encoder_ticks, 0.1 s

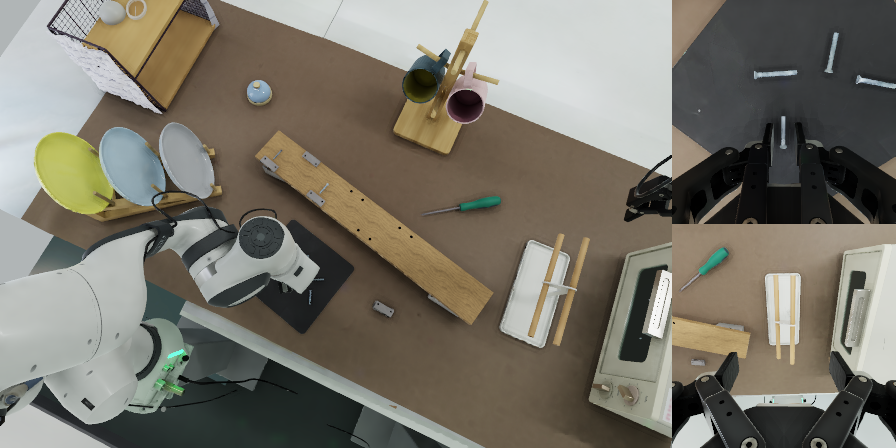R joints -1 6 6 -79 -2 82 6, 565 -369 381, -5 -5 -100, 0 -100 5, 88. L joints -25 -12 -18 -159 -7 148 25, 308 180 15, 0 0 -100, -85 -53 0, 22. Camera 228 16 979, 23 10 -97, 41 -91 0
2031,2119,2115,1152,2021,2978,2115,88,1767,1912,1842,242,1971,3731,2330,22

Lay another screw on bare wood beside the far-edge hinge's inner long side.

2031,2119,2115,1152,2021,2978,2115,88,1769,1910,1842,241,1971,3730,2334,0
